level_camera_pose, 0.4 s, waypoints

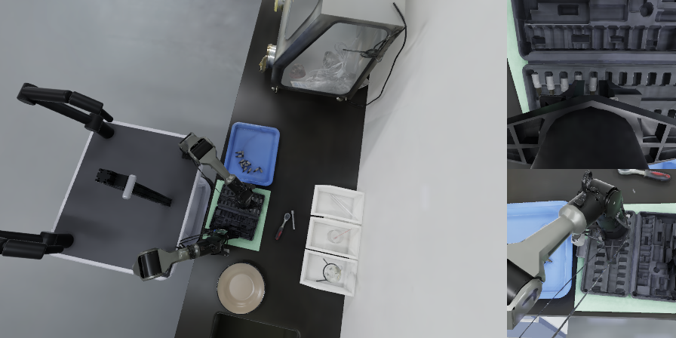R -127 1307 40, 10 94 34, 99 -5 -15, 0. L -34 1299 150, -2 99 -11, -96 1 28, 17. Camera 1337, 1 97 26, 100 -1 0
R468827260510594534599495485000 L491825288498599489404501528017

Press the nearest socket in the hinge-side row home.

R467830260508594533599497484000 L492824288504599490406507534017
